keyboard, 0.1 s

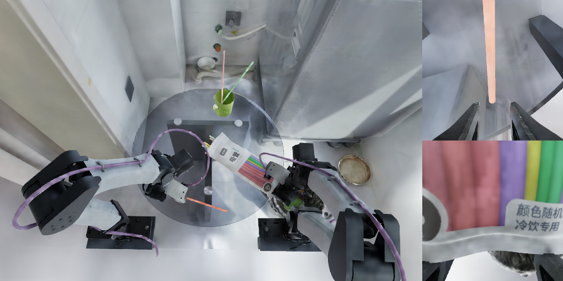R 272 837 235, -11 99 9, 60 -1 80, 71. L -164 832 232, -20 98 7, -32 1 -95, 25. Camera 859, 2 89 45, 100 -2 0

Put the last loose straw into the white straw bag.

R> x1
